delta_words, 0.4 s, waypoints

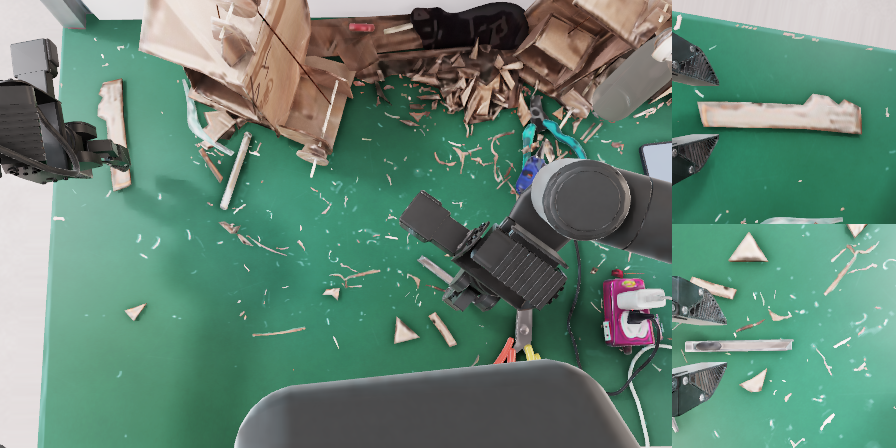R 188 813 82, 0 100 0, 62 0 79, 36. L -352 811 255, -3 99 14, 98 0 20, 47. Camera 870, 0 98 20, 100 0 0

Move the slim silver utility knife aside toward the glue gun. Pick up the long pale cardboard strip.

R right 4 down 43 near 3 tipaway 0 close 1 L right 2 down 43 near 3 tipaway 0 close 1
